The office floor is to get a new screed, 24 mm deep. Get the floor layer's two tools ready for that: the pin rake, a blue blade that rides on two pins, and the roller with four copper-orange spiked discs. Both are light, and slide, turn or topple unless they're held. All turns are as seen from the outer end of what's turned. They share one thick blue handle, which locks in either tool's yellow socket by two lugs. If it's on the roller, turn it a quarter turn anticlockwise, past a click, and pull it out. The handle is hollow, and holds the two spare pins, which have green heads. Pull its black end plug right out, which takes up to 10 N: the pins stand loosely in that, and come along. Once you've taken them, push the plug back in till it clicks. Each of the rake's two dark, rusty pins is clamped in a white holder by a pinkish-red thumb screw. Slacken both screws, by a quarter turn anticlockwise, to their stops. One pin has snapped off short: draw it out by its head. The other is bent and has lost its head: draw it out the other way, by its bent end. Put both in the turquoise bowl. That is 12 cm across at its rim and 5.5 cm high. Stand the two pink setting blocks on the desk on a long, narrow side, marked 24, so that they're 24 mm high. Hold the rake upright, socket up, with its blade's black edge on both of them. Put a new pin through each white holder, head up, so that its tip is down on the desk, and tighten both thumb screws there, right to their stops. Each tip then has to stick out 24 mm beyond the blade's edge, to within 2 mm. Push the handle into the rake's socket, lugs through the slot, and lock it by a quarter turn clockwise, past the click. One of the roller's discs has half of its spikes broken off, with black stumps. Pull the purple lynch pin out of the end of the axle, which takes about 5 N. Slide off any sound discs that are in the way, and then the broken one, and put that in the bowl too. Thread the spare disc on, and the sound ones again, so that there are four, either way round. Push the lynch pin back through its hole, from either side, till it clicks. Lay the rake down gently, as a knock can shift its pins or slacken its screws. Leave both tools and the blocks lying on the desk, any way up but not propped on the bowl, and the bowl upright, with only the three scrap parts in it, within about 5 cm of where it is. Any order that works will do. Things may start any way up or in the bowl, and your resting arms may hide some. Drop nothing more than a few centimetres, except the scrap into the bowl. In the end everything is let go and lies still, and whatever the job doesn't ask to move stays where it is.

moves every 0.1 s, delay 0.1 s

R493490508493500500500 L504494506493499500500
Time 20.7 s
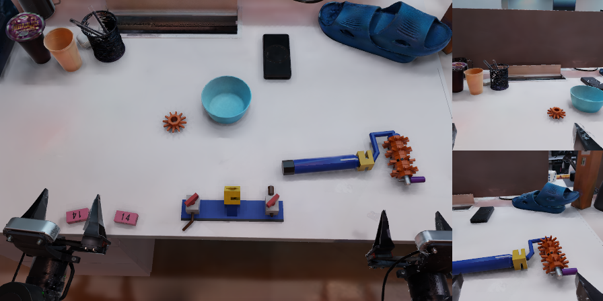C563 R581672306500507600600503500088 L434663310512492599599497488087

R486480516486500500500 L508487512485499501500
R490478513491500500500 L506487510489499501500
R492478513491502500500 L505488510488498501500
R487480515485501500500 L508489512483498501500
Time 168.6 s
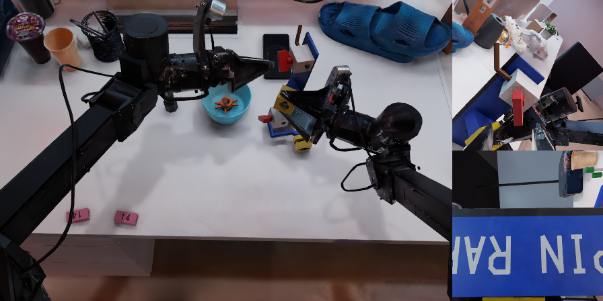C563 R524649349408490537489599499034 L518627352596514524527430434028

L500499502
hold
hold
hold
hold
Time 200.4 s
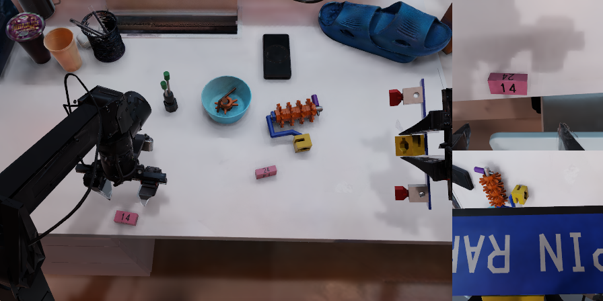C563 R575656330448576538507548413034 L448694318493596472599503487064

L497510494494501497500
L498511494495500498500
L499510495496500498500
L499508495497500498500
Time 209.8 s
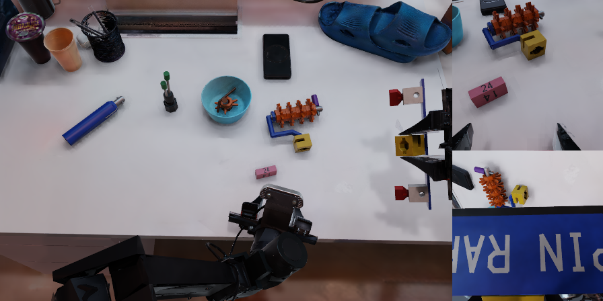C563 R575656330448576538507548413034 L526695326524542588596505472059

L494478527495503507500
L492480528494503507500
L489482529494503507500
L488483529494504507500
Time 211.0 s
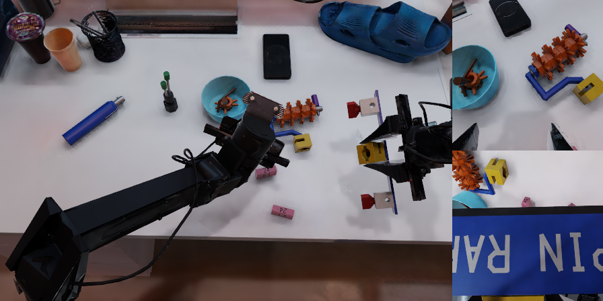C563 R558664329439577520514535407034 L511680357523562575591514461051

R477513497492497504490 L485497514496503502494
R472515498491496505490 L483499515494504502494
R464519496489494506490 L475495523494504502500
R475511497493496505490 L480497517496502502500
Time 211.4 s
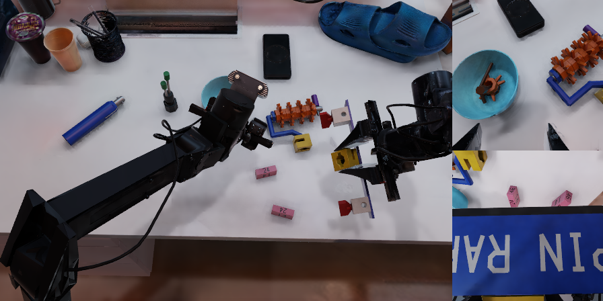C563 R549669328436576510518528406034 L506678362524566571589514457046

R477511497492497505490 L482499511496503502500
R472514497491496505490 L481499511495505501500
R463518496488494506490 L473497517495505500500
R475510496492496505490 L479498514497502500500
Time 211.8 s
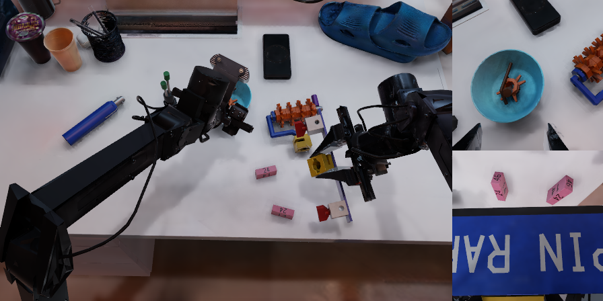C563 R537675327432573497524518405034 L495676370525570567588512454046

R477510497492497505490 L481499509496503500493
R472513497490496505490 L480498508495505499493
R463517495488494506490 L470496512495505499495
R475510494491497505490 L477498510497502500500
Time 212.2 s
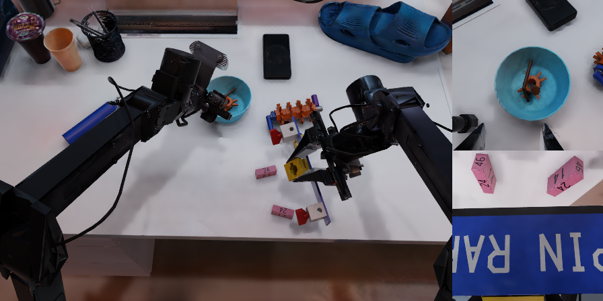C563 R529680327429570488528512405034 L487676373527572563587510451040

R478510495492498505490 L480499505497503499500
R474514497491497505490 L478498504496505497500
R467520495489495506490 L468496507496505497500
R478517494491496505490 L464494508497503497494
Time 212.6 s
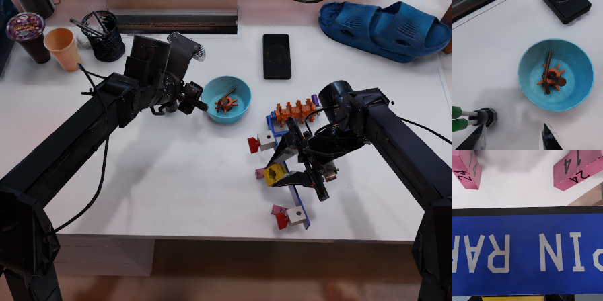C563 R518687326427564477533504406034 L474674377531574559586506449039

R492513496494499503490 L472496503497504497494
R500510498497501501490 L480497500498505497500
R500509498 L484497500498504497500
R499508496497500501490 L488497501499503498500
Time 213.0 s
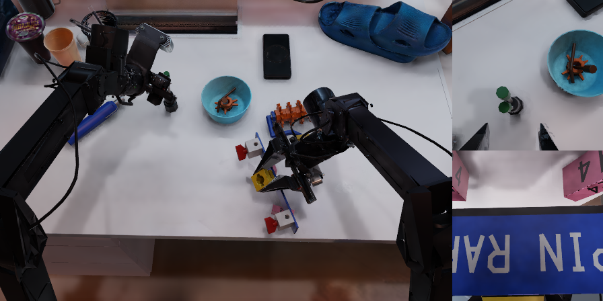C563 R516690326426563475534503406034 L464673379534575557585502447034

R499505496496500501490 L495500504499503498500
R499503496496500501490 L499505505499502498500
R500501495496500501490 L502507505
R500500495497500501490 L502506505
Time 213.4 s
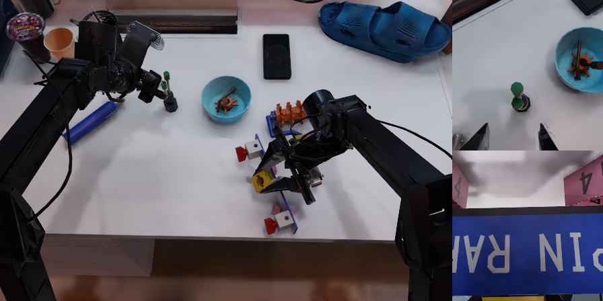C563 R516692327426563475534503406034 L461675380536576555584500445034

R499499496497500501490 L502504506
R499500496497500501490 L502503507500502498500
R499500496497501501490 L501502507
R499500497 L501501504
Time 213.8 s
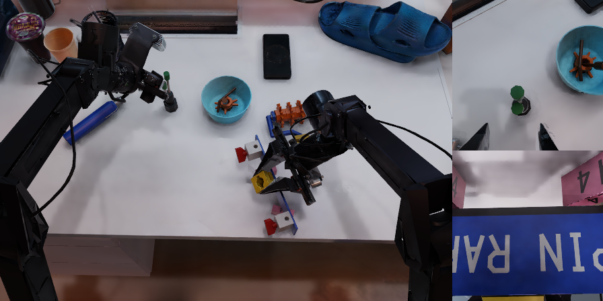C563 R516692326426562474534502406034 L461677382537575555583500445034

L502500501
L503499500
L503499500
L503499501
L503499501
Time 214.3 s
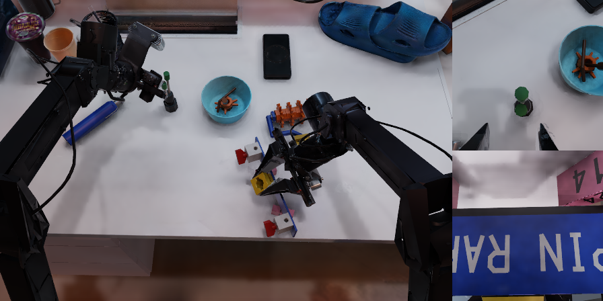C563 R516692326426561474534500406034 L461677382537575554583500444034

L502499500
hold
hold
hold
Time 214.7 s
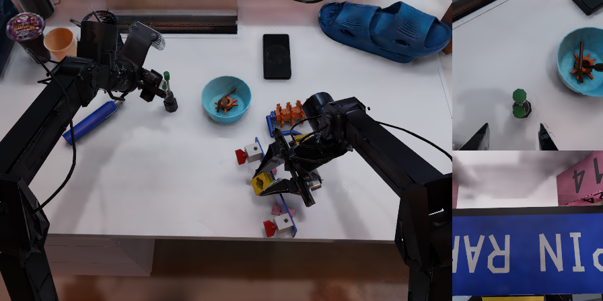C563 R516692326426561474534501406034 L462677382538575554583499444034

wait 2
L507507507
L514514515
L514518516
L510516513
L504508510
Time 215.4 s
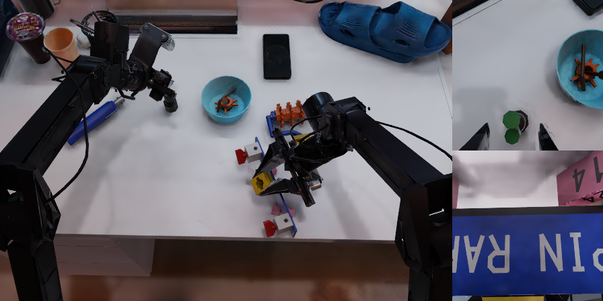C563 R516692325426561474534501406034 L466683387539576553582498443034

L501504508
L500501504501499501472
L500500502501499501472
L500500502501499501483
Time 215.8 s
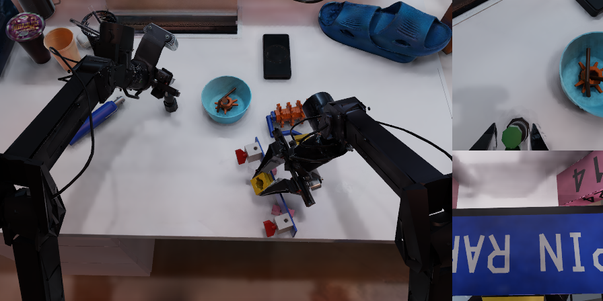C563 R516692325426561474534501406034 L466684388538575554582498443012

L500500501501499500494
L500500501501499500494
L500500501501499500494
L499489499
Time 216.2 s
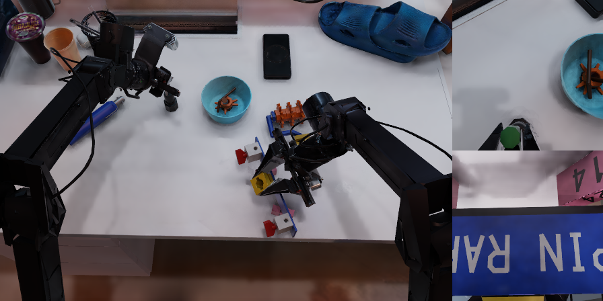C563 R516692325426561474534501406034 L466684389538575554583499444012

L499477498
L499465498
L499457499
L499469498
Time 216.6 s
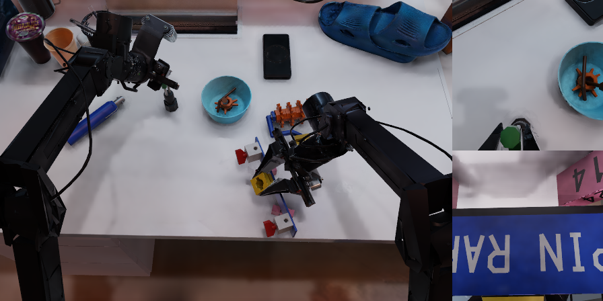C563 R516692325426561474534501406034 L466674389538574555583499444012

L511482488499503500490
L522492478498506500490
L521492481499506500490
L523492482501506500490
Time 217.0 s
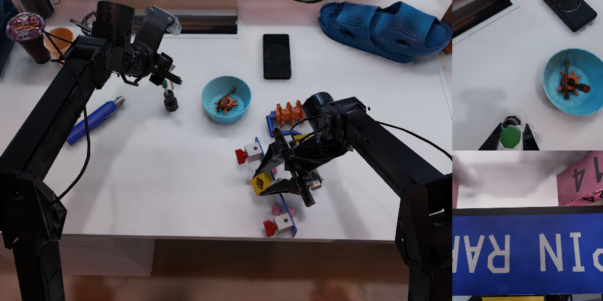C563 R516692325426561474534501406034 L471670385540575552580499441012

L526497479501507500490
L525498478501507499490
L530495478502509499490
L530494478502509499490
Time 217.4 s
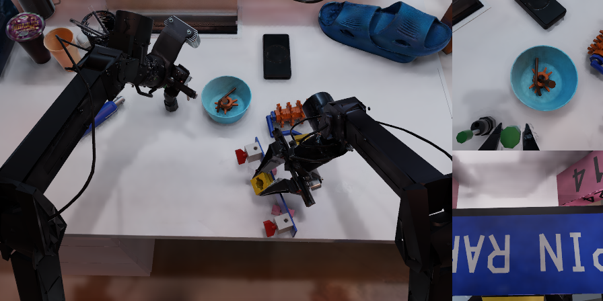C563 R516692325426561474534501406034 L482669376545575548574498433012

L528495478501508499490
L530495477501508499490
L530496477501509499490
L529496478502508498490
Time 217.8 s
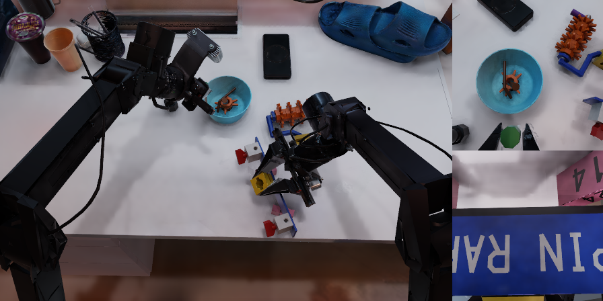C563 R516692325426561474534501406034 L491669368549575544568498427012

R500501501 L529496477501508498490
R500503501499500500490 L530495477501508498490
R500504501 L529495478501508499490
R500505501 L527496479501508499490
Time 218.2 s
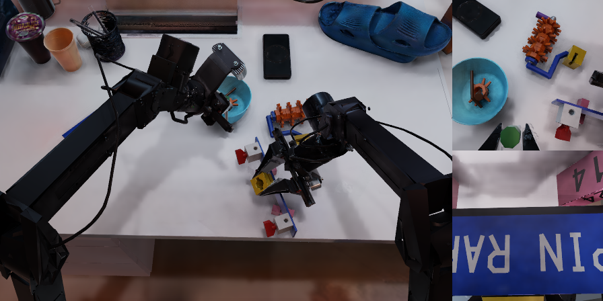C563 R516692325425561474534500406034 L504669358554575539559499419012

R500506501 L523496481501507499490
R500506501 L519496484501506498490
R500505500 L516496487501505498490
R500505500 L513496490501504499490
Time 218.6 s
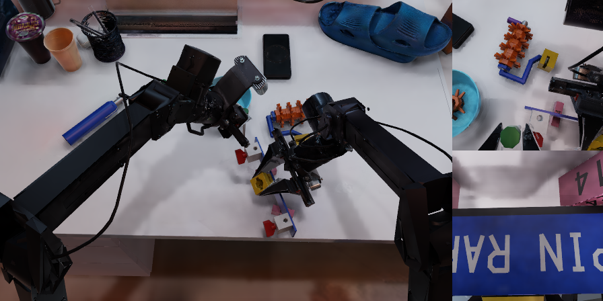C563 R515693326425561474534501406034 L511669353557574535554498416012

R501505500 L508496493
R501504500 L506499495
R500504500 L504501496501501499490
R500503500 L505502496501502499490
